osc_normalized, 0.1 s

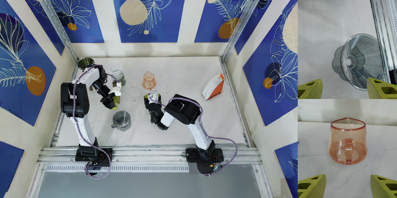R 367 -16 64, 98 13 -15, 13 -99 2, 50. L 255 185 127, -41 -56 -72, -90 10 43, 49. Camera -207 -15 950, 52 2 -85, 0 -100 -2

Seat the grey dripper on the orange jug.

[0.000, 0.000, 0.000, 0.000, 0.000, 0.000, -0.07, -0.011, -0.014, -0.021, -0.002, -0.004, 0.003, -0.08]
